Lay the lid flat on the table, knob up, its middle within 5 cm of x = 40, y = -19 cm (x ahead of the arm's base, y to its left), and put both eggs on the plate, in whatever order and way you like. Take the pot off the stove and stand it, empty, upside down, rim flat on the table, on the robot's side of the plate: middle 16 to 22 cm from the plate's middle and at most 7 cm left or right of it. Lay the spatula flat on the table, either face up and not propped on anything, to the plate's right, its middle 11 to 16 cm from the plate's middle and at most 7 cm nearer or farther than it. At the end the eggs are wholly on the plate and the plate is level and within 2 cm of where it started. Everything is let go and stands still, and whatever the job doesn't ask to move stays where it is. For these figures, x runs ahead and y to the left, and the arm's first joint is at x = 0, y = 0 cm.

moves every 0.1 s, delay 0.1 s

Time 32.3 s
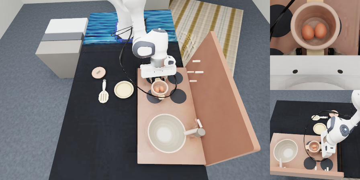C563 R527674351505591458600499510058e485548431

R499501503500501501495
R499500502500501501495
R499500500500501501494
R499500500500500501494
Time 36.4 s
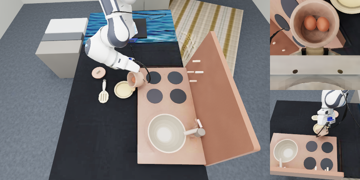C563 R492659363571570505558446438036e447542447

R479507491495518475490
R482505488495514476490
R486502485497510477490
R489499483498507477490
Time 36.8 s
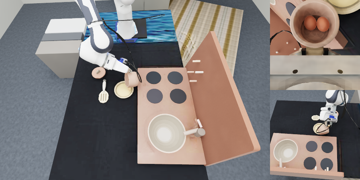C563 R485663365584554492535436432036e435547448

R489497480498505479490
R487497478498505480490
R487497478497504482490e462537499
R487497479497503483490e464537500
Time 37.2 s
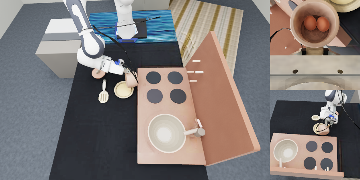C563 R483664365592538491521433428036e426555447

R487497481497503484490
R486498482498502485490
R486498483498502486490
R486498484499502487490
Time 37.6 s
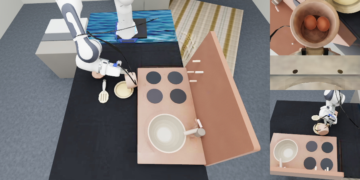C563 R481665364596526490510432427036e419562447

R486497484500502487490
R486496484501502487490
R486495484502501487490
R486494484502501487490
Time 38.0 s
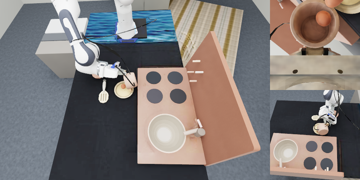C563 R480665363598515490503433426036e415567446

R486493484504501487490
R486493484505501487490
R485492484506500487490
R485491484507500488490
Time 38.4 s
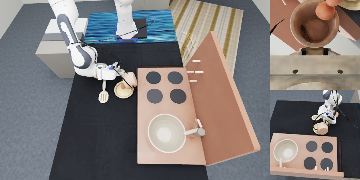C563 R478663362599505491496437422036e413571446

R486491484507499488490
R486492485507499489490
R489494486504500492490
R491498487502501495490
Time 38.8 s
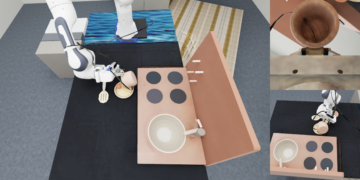C563 R476661361600495493492445417036e411575445

R493499488
R493499490
R493499490
R493499490
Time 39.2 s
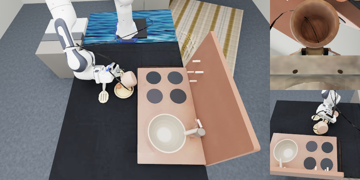C563 R475660360600494493491446416036e410577445

R494499491
R496499493
R498498496
R500498498
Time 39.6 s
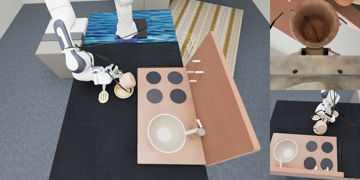C563 R474661358599493492490446417036e409578445

R500498501
R500498502
R500499502
R500499502
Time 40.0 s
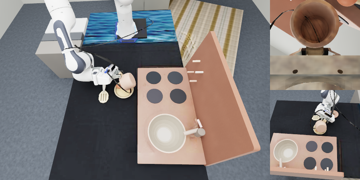C563 R473660357599491492488446417036e409580445

R501500502
R501500502
R501500502
R501500502
R501500502
R504492509502498501506
R507484515504496502500
R510478531509492504500
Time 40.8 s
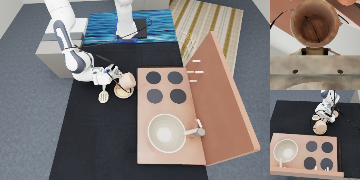C563 R474660358599491492489447416036e409579446

R511475545513489506500
R511481557517487508500
R511488563519485509500
R511494564520485510500
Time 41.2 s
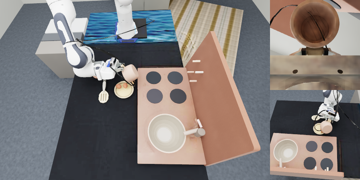C563 R478654369600493503500458409036e411572449

R510497563520485509500
R509500561519485509500
R508501559519485509500
R506507549517487508500
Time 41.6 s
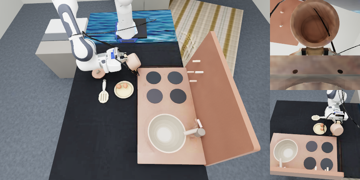C563 R482653387598498519518477404036e416562452

R505513539515489507500
R504522526512492506500
R503528516510493504500
R498529506507495504500
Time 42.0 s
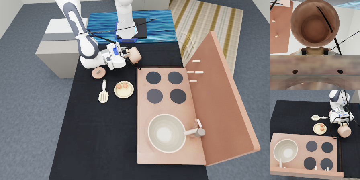C563 R483657400595500530530494405036e418560451

R493529499504496503500
R485525490502498503500
R478522484500499503500
R474519481499500504500
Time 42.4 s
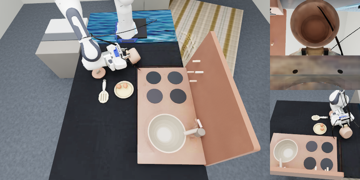C563 R482664402594502535535500406036e418562448

R472518481498500504500
R472520482498500505500
R471521483497500506500
R472523483496500511500
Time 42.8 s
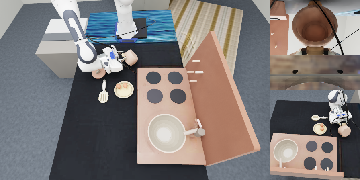C563 R475667399594506535535500406036e416565448

R473525483494500515500
R475527484493500520500
R476527485491500523500
R477527486490499526500
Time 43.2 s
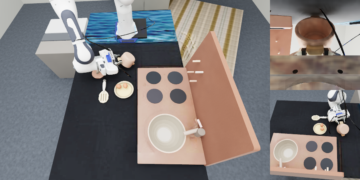C563 R468673396592519533534500406036e416565447

R478525488490499528500
R481523491490499529500
R482522495490499530500
R484521498490498530500
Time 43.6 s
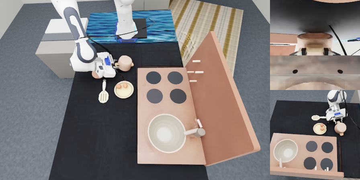C563 R462681392585543530533499406036e420561446

R484521499490498530500
R487518501491498526500
R489517502493498522500
R491512503496499515500
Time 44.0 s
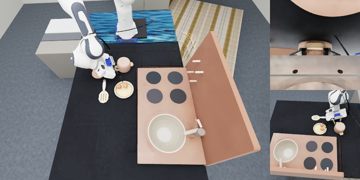C563 R460687390572565525534499406036e426555446

R492508503498499510500
R493505503499499507500
R493504503499499505500
R493504503499499505500
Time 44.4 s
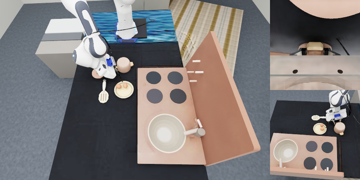C563 R459688390567570524534499406036e429553445

R494504503499499505500
R494503503499499505500
R494503503499499504500
R495503503
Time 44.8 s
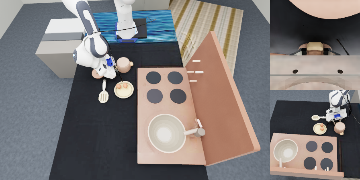C563 R459688390565572524535499406036e430553445

R496503503
R497502502
R498502501
R500502501
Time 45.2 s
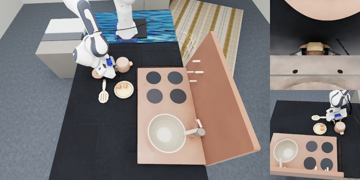C563 R458689391563574524535500406036e431552445

hold
hold
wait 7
R501502500500500499521
R501502500500500499521
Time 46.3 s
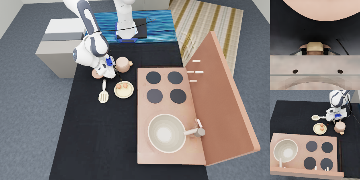C563 R457689391563574524535500406040e431552445

R502500499500500498512
R504498496
R504498495
R504498495
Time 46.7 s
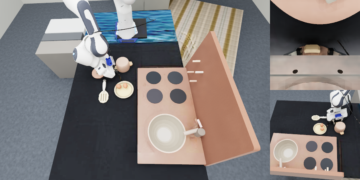C563 R457690392563574524535501406056e431552445

R498491493
R491484491
R483471489
R477460489
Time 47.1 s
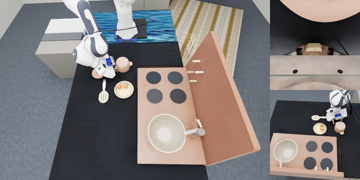C563 R457688391563574524536500407056e432551445

R477444491
R480432494
R485427496
R490427498
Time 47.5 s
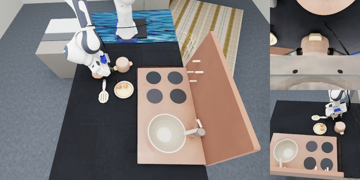C563 R451676388564573525536500407056e435546450

R493437499
R495446499
R497461499
R498472499
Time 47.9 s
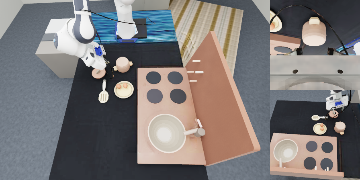C563 R449659388562574526537501407056e445538456

R498482499499502498500
R499489499499502498500
R499491498499503497500
R499492498499503497500
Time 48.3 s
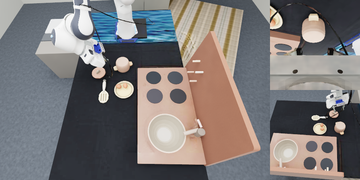C563 R448655388562574526537502407056e449536458

R499492498499503497500
R499492498499502497500
R499493498
R499494498
R500496498
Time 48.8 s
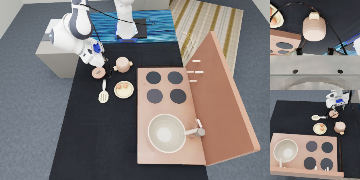C563 R448654388564573524535500406056e448536458

R500497499
hold
hold
hold
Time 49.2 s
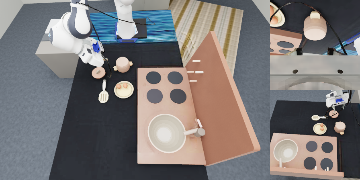C563 R448653387564573524535500406056e449536459

hold
hold
hold
hold
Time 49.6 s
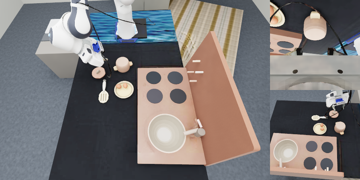C563 R448653387564573524535500406056e449536459

hold
hold
hold
hold
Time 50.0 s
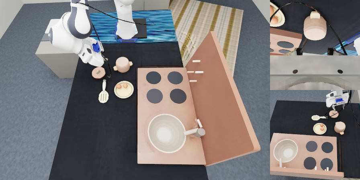C563 R448653387564573524535500406056e449536459

hold
hold
hold
hold
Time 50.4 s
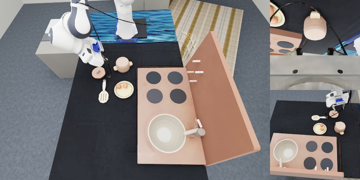C563 R448653387564573524535500406056e449536459

done
